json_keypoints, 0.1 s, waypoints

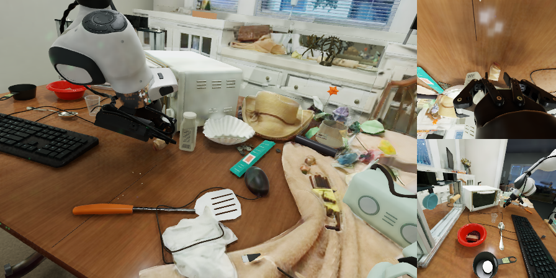R 519 -259 29, 50 3 -86, -6 100 1, 50. Camera 21 -638 352, 81 37 -45, 47 -88 11
{"arm": {"points": [458.4, -263.4, 133.1, 520.6, -294.0, 29.2, 516.6, -224.5, 29.6]}}

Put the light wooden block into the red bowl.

{"arm": {"points": [460.8, -267.4, 126.5, 523.4, -297.6, 22.7, 518.1, -227.9, 22.7]}}
